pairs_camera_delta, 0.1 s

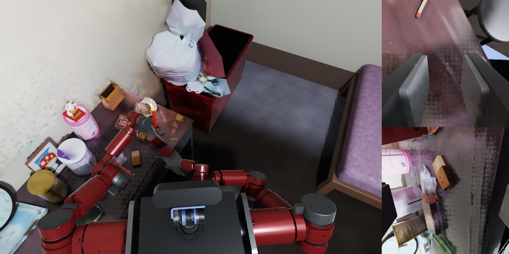R -139 161 1151, -66 -1 75, 53 70 47, 78. L -160 86 1307, 40 49 78, 49 61 -63, 25. Camera 1182, -2 -55 -84

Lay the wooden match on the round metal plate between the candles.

R: rotation rx=+0.1 ry=-0.1 rz=+0.0 grip=-1 | L: position x=+25 y=-8 z=+12 rotation rx=+5.9 ry=+7.6 rz=+3.9 grip=-1
